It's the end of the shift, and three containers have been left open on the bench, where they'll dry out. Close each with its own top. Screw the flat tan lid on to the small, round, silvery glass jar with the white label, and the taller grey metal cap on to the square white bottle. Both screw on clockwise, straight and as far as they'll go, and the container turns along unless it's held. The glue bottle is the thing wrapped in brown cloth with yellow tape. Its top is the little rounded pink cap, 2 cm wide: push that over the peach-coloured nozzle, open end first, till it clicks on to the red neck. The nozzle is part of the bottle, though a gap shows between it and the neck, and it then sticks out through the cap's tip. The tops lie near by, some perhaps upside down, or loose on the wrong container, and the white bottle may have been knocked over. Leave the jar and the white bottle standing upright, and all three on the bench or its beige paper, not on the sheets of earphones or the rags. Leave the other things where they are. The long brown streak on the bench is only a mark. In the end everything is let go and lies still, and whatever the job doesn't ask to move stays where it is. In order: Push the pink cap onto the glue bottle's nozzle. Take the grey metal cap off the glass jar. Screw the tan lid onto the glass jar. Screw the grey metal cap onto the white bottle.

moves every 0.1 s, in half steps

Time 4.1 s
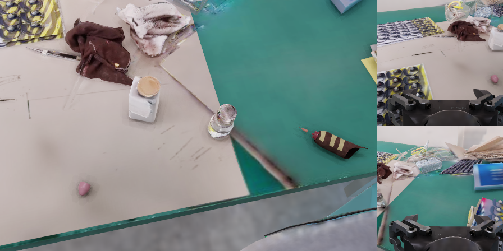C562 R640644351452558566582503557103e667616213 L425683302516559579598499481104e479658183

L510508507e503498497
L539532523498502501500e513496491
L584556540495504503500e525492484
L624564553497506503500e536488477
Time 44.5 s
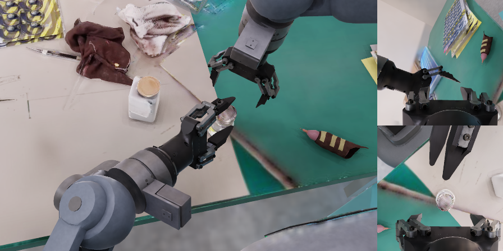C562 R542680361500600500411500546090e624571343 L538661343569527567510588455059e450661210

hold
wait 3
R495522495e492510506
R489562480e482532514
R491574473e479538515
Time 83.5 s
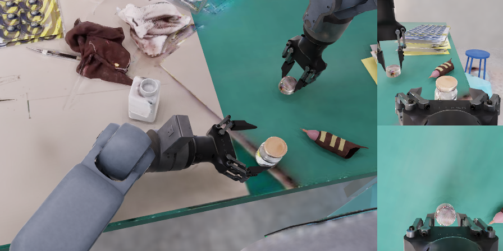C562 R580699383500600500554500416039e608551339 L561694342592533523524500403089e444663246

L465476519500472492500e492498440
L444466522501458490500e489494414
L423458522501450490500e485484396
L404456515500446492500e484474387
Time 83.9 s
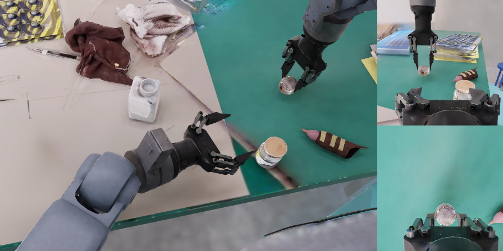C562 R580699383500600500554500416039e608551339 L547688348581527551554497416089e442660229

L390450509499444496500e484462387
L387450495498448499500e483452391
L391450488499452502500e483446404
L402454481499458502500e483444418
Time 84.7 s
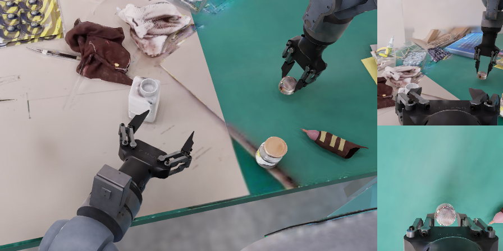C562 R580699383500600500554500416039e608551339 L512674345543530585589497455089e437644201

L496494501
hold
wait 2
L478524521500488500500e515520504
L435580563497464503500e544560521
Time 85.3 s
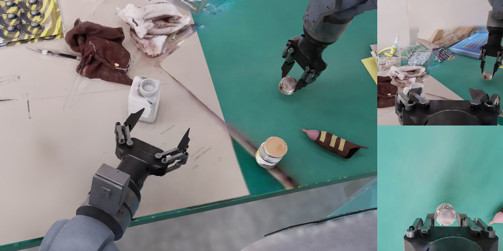C562 R580699383500600500554500416039e608551339 L508677348536531588593498462089e439646201

L418622585495448505500e568590540
L442608567495460505500e557574541
L482554528495484503500e527534522
L493512509
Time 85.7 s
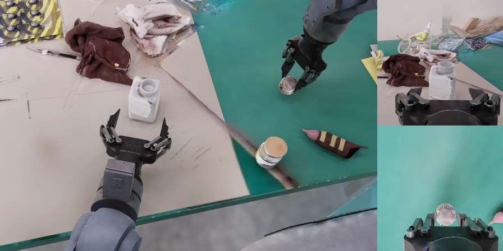C562 R580699383500600500554500416039e608551339 L498693358516535593599500483089e447658207

hold
hold
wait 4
L503512528e508516523
L507532579502504501500e519542567
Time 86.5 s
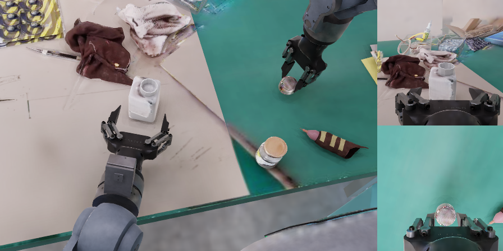C562 R580699383500600500554500416039e608551339 L499694363517534593598500483089e448660210

L507536593500506500500e519544582
L496526553e509522548
L496510513
L502506499
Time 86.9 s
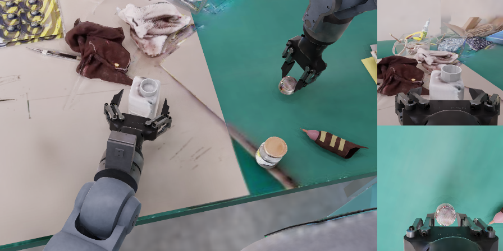C562 R580699383500600500554500416039e608551339 L499697372518534592598500481089e450665219

L502504499
L502504499
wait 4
L500500500500500500460
L500500500500500500460
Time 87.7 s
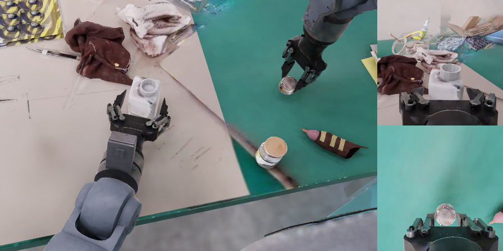C562 R580699383500600500554500416039e608551339 L499698372518534592598500481071e450665219

L500500500500500500460
L500500500500500500460
L500500500500500500460
L500500500500500500460
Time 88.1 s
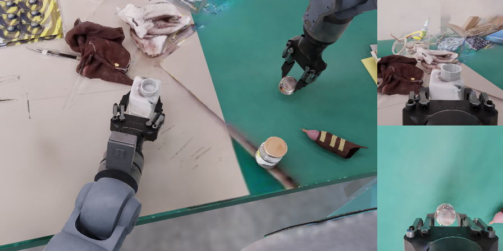C562 R580699383500600500554500416039e608551339 L499698372518534592598500481058e450665219

L500500500500500500460
L500470500
L500440500
L499446502
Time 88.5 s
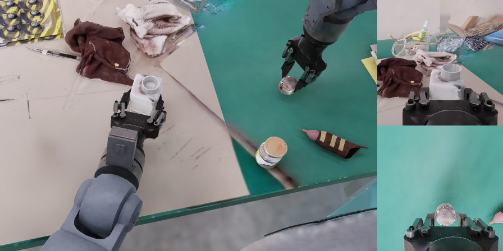C562 R580699383500600500554500416039e608551339 L500693372518535592598499481058e450664219

L499468504
L498492501
L498494501
L498494501
L498494501
L498494501
L498496501
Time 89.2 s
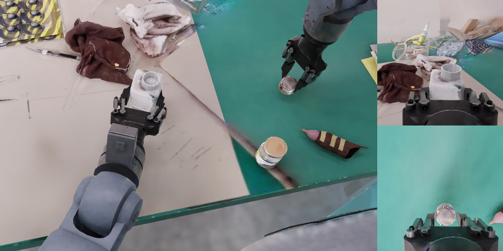C562 R580699383500600500554500416039e608551339 L500691372518535592598500481058e449664219

L498496501
hold
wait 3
L526500503502508499490e495500509
L592498505503530497490e485500537
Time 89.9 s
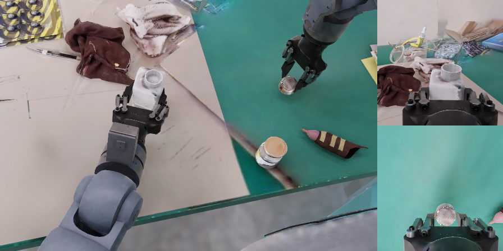C562 R580699383500600500554500416039e608551339 L505690372524533591597499475058e448664222

L665504498501554496490e476498570
L695508480502568501490e468492591
L682518458501570504490e467484595
L637528449498560506490e471482581
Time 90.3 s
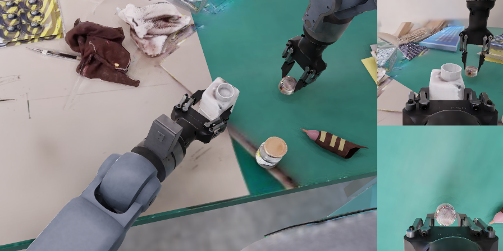C562 R580699383500600500554500416039e608551339 L542691366563532571575499434058e443662237

L577526461496538505490e481486553
L525516484497514503490e492492523
L505508497
L501506498
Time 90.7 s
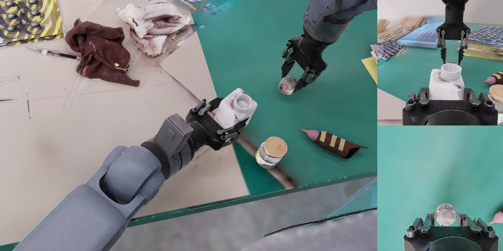C562 R580699383500600500554500416039e608551339 L548693363570534563567500426058e441660243

L501504498
L501504498
L501504498
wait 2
L500508500
L500514500
L500514500
L502512499
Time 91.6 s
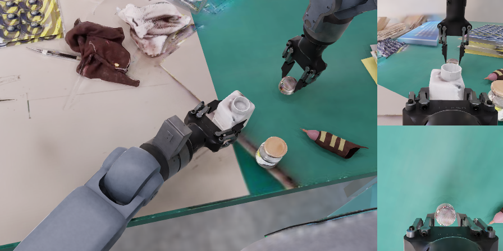C562 R580699383500600500554500416039e608551339 L548696363569535563568500426058e441661243

L504510499
L504510499
L504510499
L502506499
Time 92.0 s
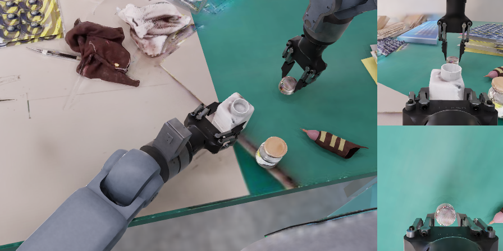C562 R580699383500600500554500416039e608550338 L548698363569535563568500426058e441661243

hold
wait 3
R464468482499488504490e497478489
R395400437496458507490e493432459
R357344402498432506490e488396430
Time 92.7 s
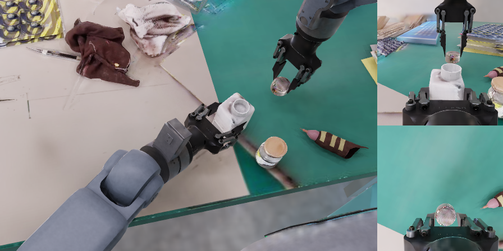C562 R568687375498600497569499428039e608544335 L548698363569534563567500426058e442661243

R388366411501440502490e487410434
R456440450500472500490e495458465
R494488486501494498490
hold
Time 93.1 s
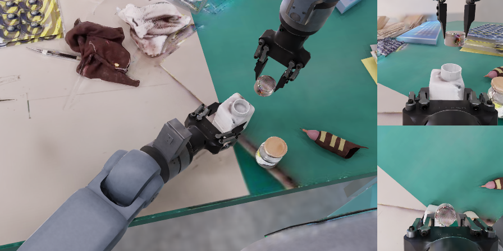C562 R558675366498600497581500442039e606534327 L548698363569534563567500426058e442661243

hold
hold
R483500481502484501490e492498498
R445506431502454499490e476494497
R416510383503430497490e461494497
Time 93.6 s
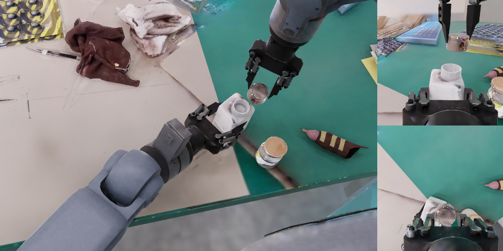C562 R551675359500600500592500460039e604534327 L548698363569534563567500426058e442661243

R431510391501440498490e466496497
R471506442498472499490e486498498
R496502486
hold
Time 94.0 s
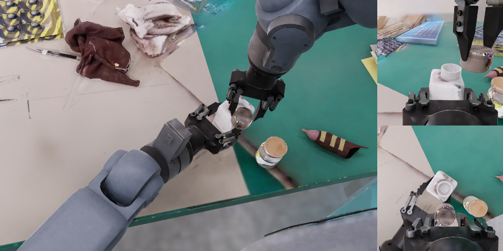C562 R545676349501600500598499479039e600534327 L548698363569534563567500426058e442661243

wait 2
R503504526
R509508550
R509506542e525526522
R507514533e527532524
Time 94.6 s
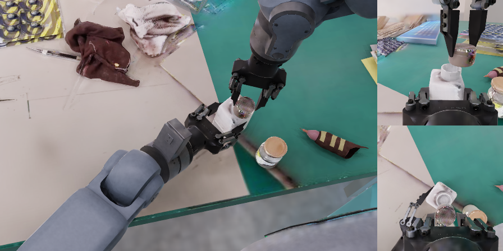C562 R547677356501600500598499479039e602537330 L548698363569534563567500426058e442661243

R502522530
R504522530
R503520519
R502522507
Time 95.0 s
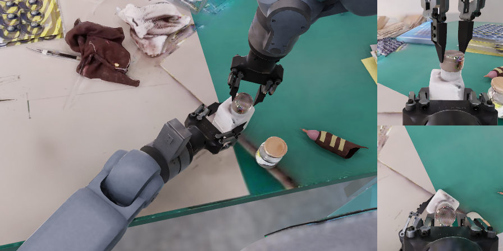C562 R547681360500600500598499479039e603541333 L548698363569534563567500426058e442661243

R502522501
R499518498
R498514499e504514509
R498510499e506512508
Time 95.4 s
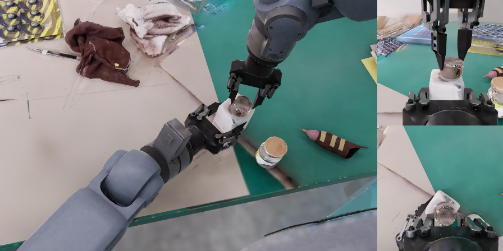C562 R548684360501600500598499479039e603543334 L548698363569534563567500426058e442661243

R499508498
R498510499
R498512499
R499514498
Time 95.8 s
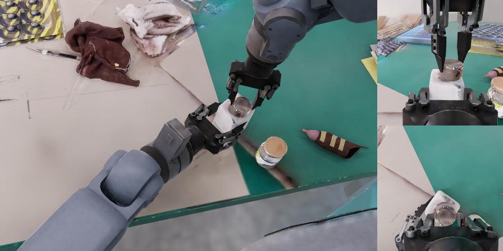C562 R548685360501600500598499479039e603544335 L548698363569534563567500426058e442661243

R499512498
R499512498
R499510498
R499510498
R499510498
R499510498
R499510498
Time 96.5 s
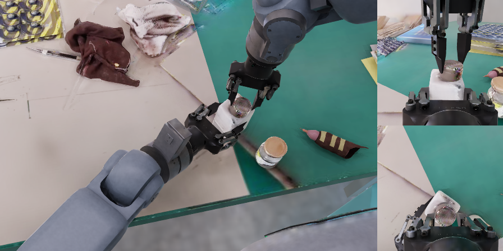C562 R548686360501600500598499479039e603545335 L548698363569534563567500426058e442661243

R499508498
R499506498
hold
hold
R498502499500528500490
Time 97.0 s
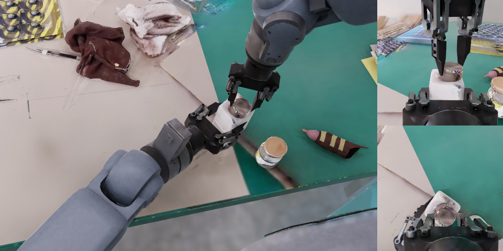C562 R548687360501600500597499475039e603545336 L548698363569534563567500426058e442661243

R500502500500556500490
R500502500500564500490
R500504500499566502490e534526514
R500504500499564502507e537530515
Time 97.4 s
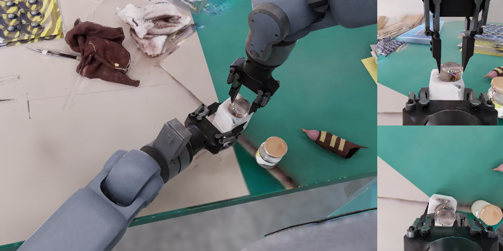C562 R548687360500600500575499434039e606548337 L548698363569534563567500426058e442661243

R501504498499562502500
R498502499500560500500
R498502499500560500500
R498502499500560500500
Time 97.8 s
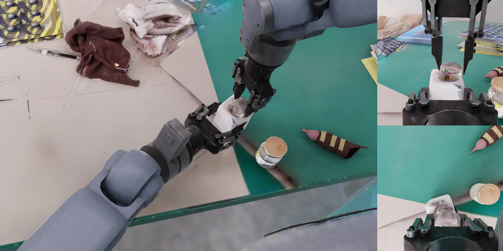C562 R548687360500600500538500407040e611552339 L548698363569534563567500426058e442661243

R500502500499560502500
R498502499499560502500e500500500
R498502499500560500500e466468488
R499500502501558498500
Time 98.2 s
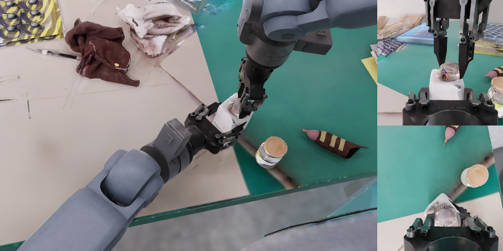C562 R547687359499600500493500400040e610551339 L548698363569534563567500426058e442661243

R501498502500558500500
R504498501500560500500e468470487
R506498502501560498500e457464482
R508498500501534496500
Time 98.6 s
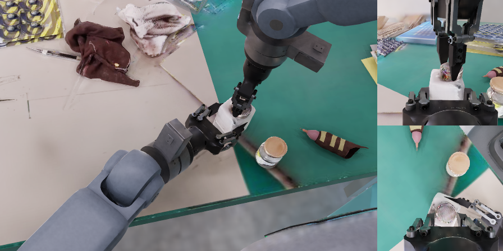C562 R546687359499600500454500411039e604547337 L548698362570534563567499426058e442661243

R506498500501508498500
R504500499
R504500499
R504500499
R504498499
R504500499
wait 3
R502500501500500500514 L498502501502500501520
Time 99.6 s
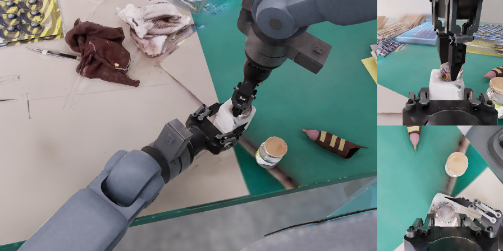C562 R547687359499600500453500412040e603546336 L548698363570534563567500426058e442661243

R502500501500500500514 L499502502502500501520
R500500500500500500511 L500500500500500500517
R493498502 L505500495498502499506
R493498502 L505500495
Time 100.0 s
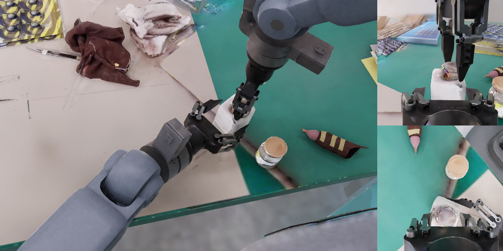C562 R548688359500600500452500412052e603546336 L548698363569534563568500426076e442661243

R495498503 L503498497
R495498503
hold
R498476499500500500528 L491482489500500500513
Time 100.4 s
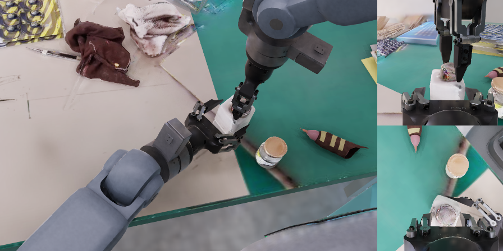C562 R548687359500600500453500412056e603545335 L548697363570534563567500426078e441661242

R500452500500500500528 L479462480500500500513
R499438502500500500530e487444459 L474452474500500500514
R500440500500500500515e477440454 L474450474502500501507
R503464503502500499508 L486470484
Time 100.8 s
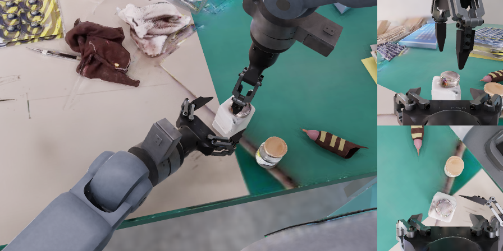C562 R546676360499600500453500412089e601536329 L543689358570534563567500426093e436656238

R506490502 L497488495
R505502495
R503502497
R502502499
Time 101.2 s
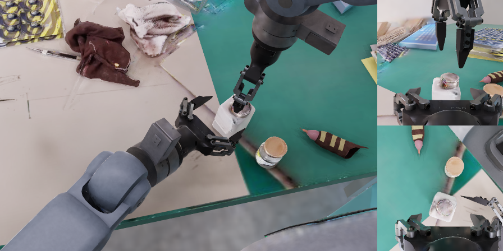C562 R547675359499600500453500412090e601535328 L543688358569534563567501426093e435655238

hold
hold
hold
hold
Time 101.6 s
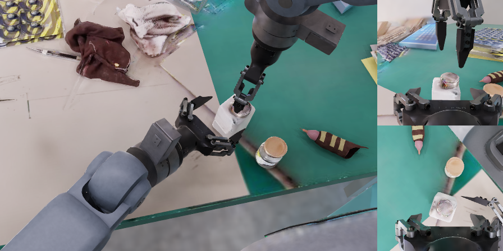C562 R547675359500600500453500412090e601535328 L543688358569534563567500426093e435655238

hold
hold
hold
hold
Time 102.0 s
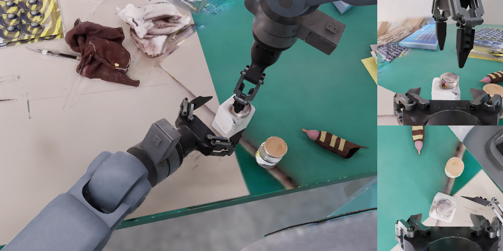C562 R547675359500600500453500412090e601535328 L543688358569534563567500426093e435655238

hold
hold
hold
hold
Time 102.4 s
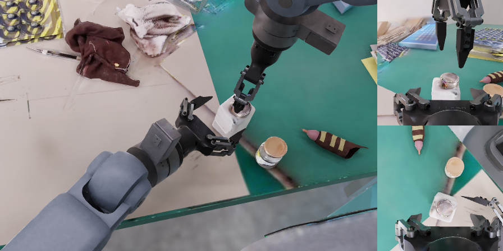C562 R547675359500600500453500412090e601535329 L543688358569534563567500426093e435656238

done
